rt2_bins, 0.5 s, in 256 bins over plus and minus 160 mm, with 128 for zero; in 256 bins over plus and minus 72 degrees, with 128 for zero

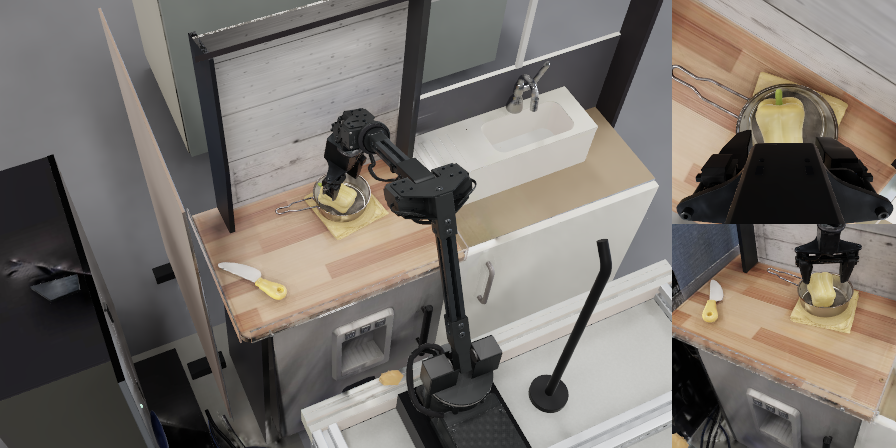R 398 4 70, 11 8 -99, 51 -86 -2, 51. Camera -428 374 1196, 54 -23 -81, -40 -92 0

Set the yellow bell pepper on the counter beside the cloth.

0 128 128 128 128 128 128 1
